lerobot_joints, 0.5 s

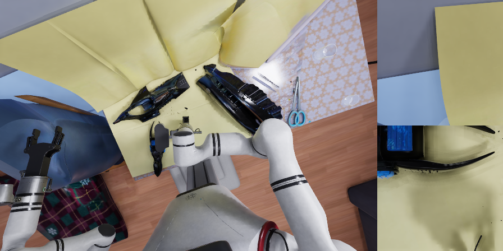R joints 56 114 -135 -79 -132 -88 182, 257 -54 13, 0 0 -100, 94 -34 0, 18. L joints -10 -113 44 115 130 89 -149, 428 342 249, 80 -18 -57, -24 -97 -3, 63. Camera 368 -109 749, -16 6 -99, -37 -93 0
{"right_j1.pos": 56.0, "right_j2.pos": 114.1, "right_j3.pos": -134.5, "right_j4.pos": -78.7, "right_j5.pos": -131.6, "right_j6.pos": -87.7, "right_j7.pos": 182.1, "right_grip.pos": 28, "left_j1.pos": -9.7, "left_j2.pos": -112.7, "left_j3.pos": 44.3, "left_j4.pos": 115.3, "left_j5.pos": 130.0, "left_j6.pos": 89.0, "left_j7.pos": -149.2, "left_grip.pos": 100}

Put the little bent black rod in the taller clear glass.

{"right_j1.pos": 56.5, "right_j2.pos": 113.9, "right_j3.pos": -136.2, "right_j4.pos": -77.2, "right_j5.pos": -130.8, "right_j6.pos": -85.7, "right_j7.pos": 182.2, "right_grip.pos": 28, "left_j1.pos": -9.7, "left_j2.pos": -112.7, "left_j3.pos": 44.3, "left_j4.pos": 115.3, "left_j5.pos": 130.0, "left_j6.pos": 89.0, "left_j7.pos": -149.2, "left_grip.pos": 100}
